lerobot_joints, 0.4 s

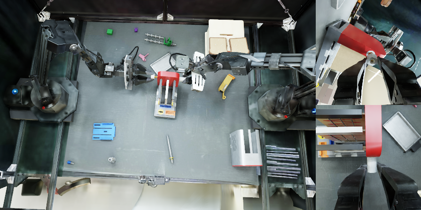R joints -18 -4 38 16 27 -25, 89 -88 103, 3 50 -87, 100 -6 0, 17. L joints 31 31 54 34 -87 -126, 97 48 101, -7 -100 2, 56 -2 83, 18. Camera -277 1 1035, 26 2 -97, 4 -100 -1
{"right_j1.pos": -18.0, "right_j2.pos": -3.9, "right_j3.pos": 37.5, "right_j4.pos": 15.5, "right_j5.pos": 26.9, "right_j6.pos": -25.0, "right_grip.pos": 28, "left_j1.pos": 30.8, "left_j2.pos": 31.2, "left_j3.pos": 53.6, "left_j4.pos": 34.3, "left_j5.pos": -87.1, "left_j6.pos": -126.2, "left_grip.pos": 30}

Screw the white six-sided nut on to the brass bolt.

{"right_j1.pos": -18.2, "right_j2.pos": -4.0, "right_j3.pos": 37.8, "right_j4.pos": 16.2, "right_j5.pos": 26.6, "right_j6.pos": -25.8, "right_grip.pos": 0, "left_j1.pos": 30.0, "left_j2.pos": 31.1, "left_j3.pos": 52.6, "left_j4.pos": 33.4, "left_j5.pos": -85.9, "left_j6.pos": -127.0, "left_grip.pos": 0}
